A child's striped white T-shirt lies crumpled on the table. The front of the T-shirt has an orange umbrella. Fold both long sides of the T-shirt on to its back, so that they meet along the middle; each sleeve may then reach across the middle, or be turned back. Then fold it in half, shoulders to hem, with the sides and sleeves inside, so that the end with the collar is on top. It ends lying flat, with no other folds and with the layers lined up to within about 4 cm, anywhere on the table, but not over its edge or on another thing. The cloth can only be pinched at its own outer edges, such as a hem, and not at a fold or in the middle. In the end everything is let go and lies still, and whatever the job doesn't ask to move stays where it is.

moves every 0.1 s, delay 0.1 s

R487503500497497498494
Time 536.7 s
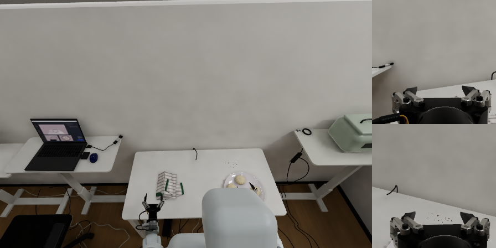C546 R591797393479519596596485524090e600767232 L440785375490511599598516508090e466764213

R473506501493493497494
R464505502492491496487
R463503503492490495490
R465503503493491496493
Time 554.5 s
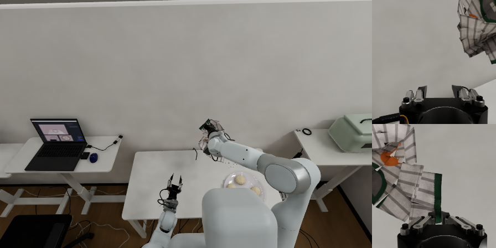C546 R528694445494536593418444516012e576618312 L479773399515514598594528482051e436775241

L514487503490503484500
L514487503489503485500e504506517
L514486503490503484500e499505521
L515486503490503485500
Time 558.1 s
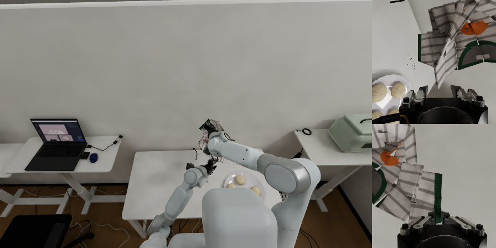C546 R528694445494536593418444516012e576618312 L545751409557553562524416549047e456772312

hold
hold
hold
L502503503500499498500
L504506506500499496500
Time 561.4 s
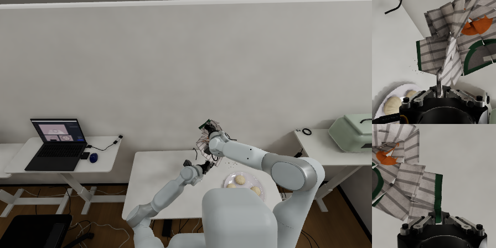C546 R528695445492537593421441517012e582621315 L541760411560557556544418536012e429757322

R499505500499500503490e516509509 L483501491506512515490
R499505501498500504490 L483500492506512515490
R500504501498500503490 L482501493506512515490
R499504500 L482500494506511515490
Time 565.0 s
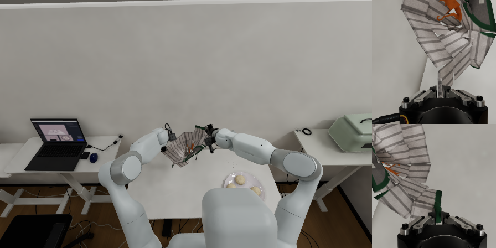C546 R524716451474557578474418551012e602641331 L453747434492590543528543414012e435636326

R498509502495502506490 L478482518501505512490
R498509502495502506490e499504504 L481482518502505511490
R498505502498501504490 L488490510501503507490
R499505501499500502490 L489493507500502505490
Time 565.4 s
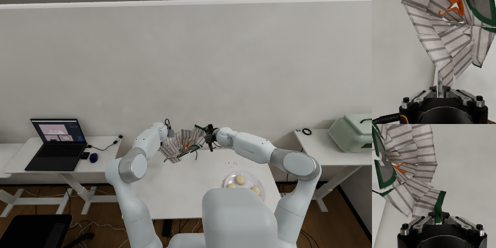C546 R523718452471559575483419557012e603643332 L445741441482587545516548414012e441635327

R498506500498500503490 L490493508500502506490
R499505500497501503490 L490492509501502506490
R499504500498501503490 L493494506501502505490e496504502
R498503501 L493495505500501504490e492504502
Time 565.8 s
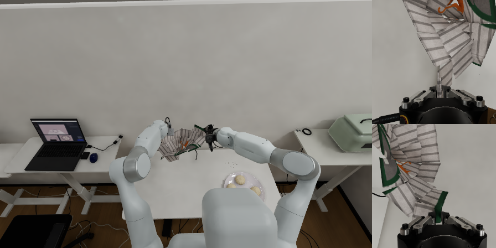C546 R523720452470560574486420559012e603644333 L441737444476585546509549413012e443635328

R499504500498500502490 L495497504500501502490
R499503500 L495496505500501502490
R499502501499501502490 L494496504500501503490
R499503500 L493496504501501504490
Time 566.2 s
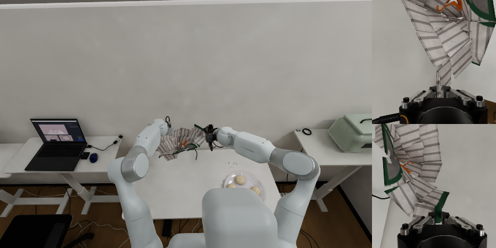C546 R522721452469561573488421560012e603645333 L439736445474584547505550413012e442636329

R500503500e496498500 L496498502
Re496497499 L498500501e494503501
Le494503501
R497500499
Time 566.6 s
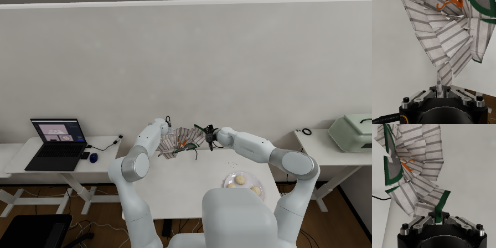C546 R523721452469561573489421561012e603645333 L438735446472583548503550414012e442636329

R498500499
L498501499
hold
hold
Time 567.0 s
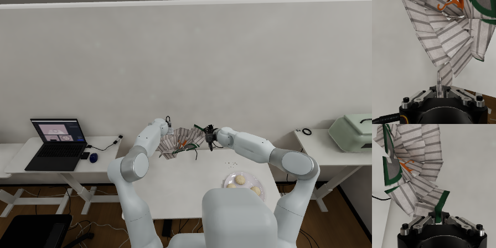C546 R522721452469561573489421561012e603645333 L438735446472583548503550414012e441637329

hold
hold
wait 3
R503506499499498499490 L507506488500496497490
R505512497500497498490 L514511476501493494490
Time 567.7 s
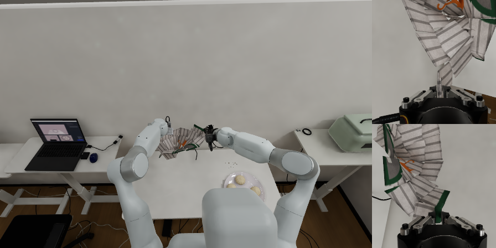C546 R522722452468561573489421561012e603645333 L438735446472583547505551414012e441637329

R507511498 L513509480500496496490
R506513497499498499490 L513509479501496496490
R506514497499497498490 L515511475503493494490
R508517497499497497490 L519516468503493493490
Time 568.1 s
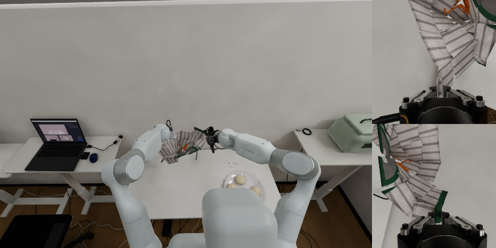C546 R523725451467561572484421560012e604645333 L442739438473584547516552416012e438635326

R506513498499498498490 L514511477502496495490e505489490
R506513498499498499490 L514511476500495495490e511487491
R506514497499497498490 L512510474500493495490
R508517497498497498490 L516515468499492493490
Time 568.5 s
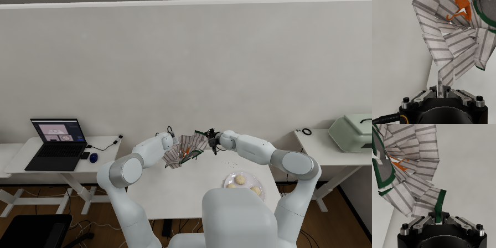C546 R525730450466563570480422560012e605647334 L448744428476585547528553420012e437632322

R506513498499498498490e506508502 L513510478500495494490e506492493
R506513498499498498490e506509502 L514510478499495494490e514489493
R504515497499497499490 L513512475498492494490
R505518497499497498490 L515516469496491493490
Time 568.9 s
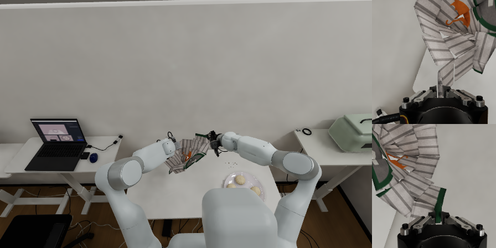C546 R527735449464564568475424559012e606649334 L454749418479587544542549423012e437629319

R505513498 L511510480497495495490
R501514497499498499490 L511510482499496495490e516490494
R499518497498497498490 L513515478499494492490e518489494
R500523497498497498490 L513519471498493493490
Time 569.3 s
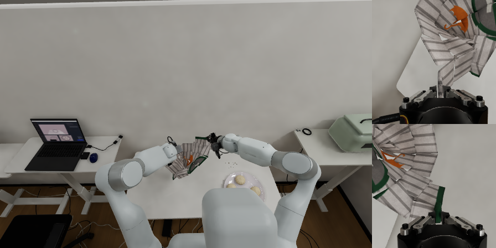C546 R527740448463566566471425559012e607650335 L460755409484590539553542426012e438628318

R500515498 L507513480499495495490
R498517497499498499490 L511514481498496495490
R495521497499497498490 L514518478497494493490e502500501
R495526496498497498490 L516523472495494491490e501502503
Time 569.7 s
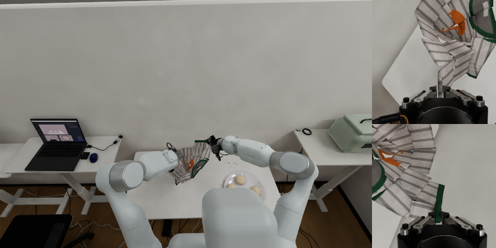C546 R527747447462567564467426559012e606652337 L464761400489593536563535430012e439627317

R496519497e500512507 L509516480496496495490
R496518498499498498490e501513507 L509516481496495495490
R495521497499498498490 L513519478496493493490
R495525497498498498490 L515524472495493492490
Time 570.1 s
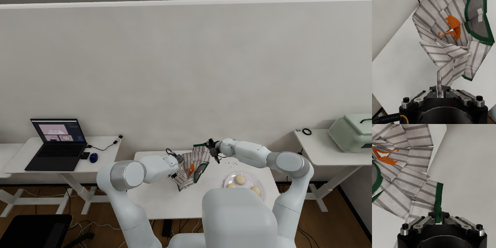C546 R525754446462569562463428559012e605656340 L469768392494595530571525434012e439628318

R496518497 L510517480496496495490
R496518498499498499490 L511517481497495495490
R495522498499497498490 L514519479497493493490
R494527496498496498490 L515524471496493492490
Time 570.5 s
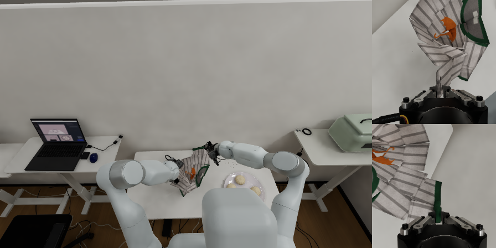C546 R523761445462571559460429558012e603659343 L474775383500597526578516440012e437631321

R495519497499498499490 L510517480497495495490e486512507
R493524500498499498490 L506520488497496495490e484517511
R489531503496498497490 L506525494497495493490
R488534502496497497490e488525514 L504527494497495493490
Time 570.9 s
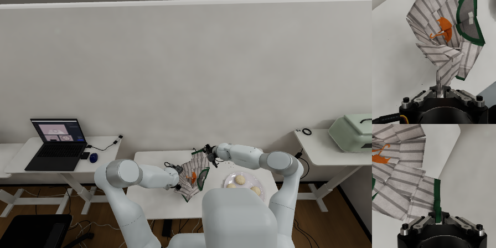C546 R520770444461573556457432559012e599664346 L478783377507597522583506445012e432636325

R487534505495499498490e487528515 L498525505497497495490
R486535508494501498490 L493525515497500496490
R486529507495501498490 L492520518498500497490
R484530505495500498490 L490520520498499497490
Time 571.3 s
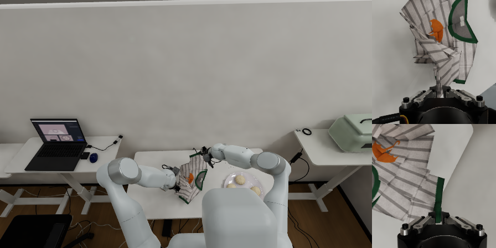C546 R516783447464578551454437563012e593673351 L477793378514597518585498447012e428645331

R485533506494500498490e481533512 L489522524498500497490e489526513
R487530505495500498490e485533509 L488519522e489524511
R488531503495501500490 L490518523498500497490
R489535501494501501490 L490520526496502496490
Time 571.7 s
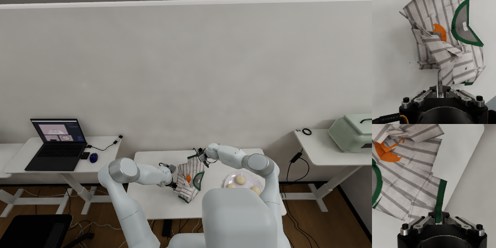C546 R511794449466582546452443567012e586683355 L473801386517597515584493446012e425654335

R492528500495501501490 L488516523497500498490
R493529497495501502490e495531502 L488516523497500499490
R493532496494502503490e497536501 L489519525496502498490
R496527495495502502490 L490514522
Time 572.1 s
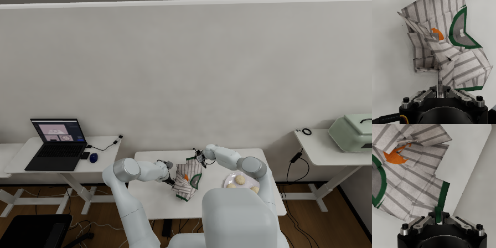C546 R508804449465584541454447571012e581693357 L469808393521597508582487445012e425662340

R498526495496502502490 L491513521498500499490
R496524495496502502490 L493514518496502498490e516517514
R497527494496502502490 L490514521497501499490e518518514
R497517495497500501490e500520498 L492508515
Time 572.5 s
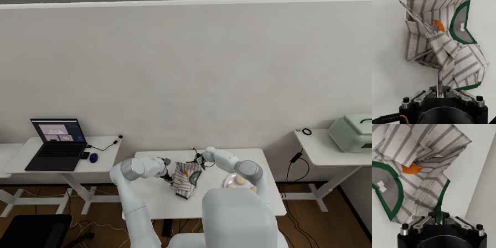C546 R508814448464586537458450575012e579702357 L466813400524597503581481444012e429669345

R498514496498500501490e501519498 L494507512499500500490
R498513498497502502490 L496507510498501499490
R501515497497502501490 L495507512
R499512497 L496505510499501500490e511508506
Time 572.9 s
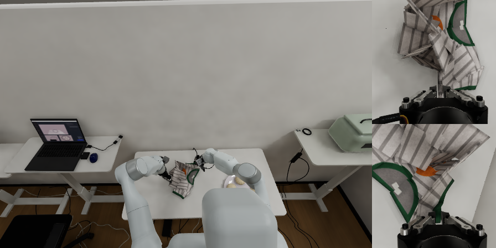C546 R507819447463586535459452577012e579708356 L463816404525597501581480444012e432674347

R498510497498500501490 L498505507e512507506
R498509498e500514497 L497505508499501500490
R499509498e501514497 L497504508
R498510496498502502490 L497504508
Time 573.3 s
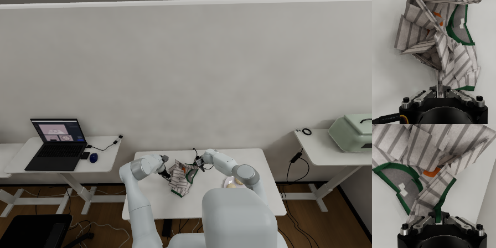C546 R506822446462587533459452578012e577712356 L462818407525597498580478444012e434677349

R503508498 L499503506500500500490
R503505499 L500502503
R501503499
R501502499
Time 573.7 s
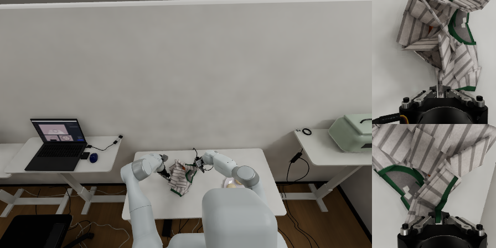C546 R506824446462587533461453579012e577714355 L461819408525597498580478444012e435679350

hold
hold
hold
hold
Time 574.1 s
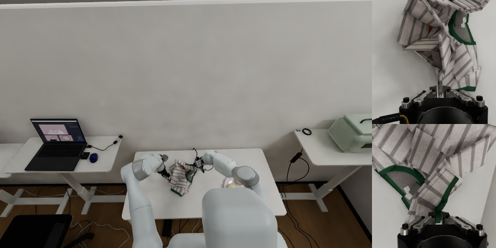C546 R506825446462587533461453579012e577714355 L461819408525597498580478444012e435679350

hold
R500499500500500500514
R501499500
R501498500500500500519
R501497501500500500511
R503481494500499499506
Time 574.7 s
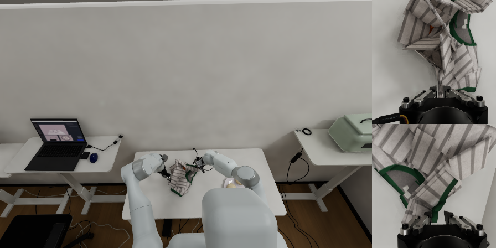C546 R506825445462587532461453579028e579713355 L461819408525597498580478444012e435679350

R505466486
R502471477501493494500e527476499
R499484470500487489500e514483500
R494494477499490493500
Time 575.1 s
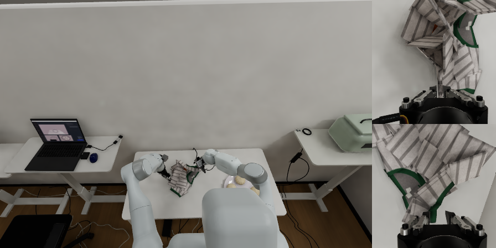C546 R508817438466589529452457576031e585706355 L461819408525597498580478444012e435679350

R491499479500492494500
R491505473500490492500
R489506470499489492500
R488509473500490492500
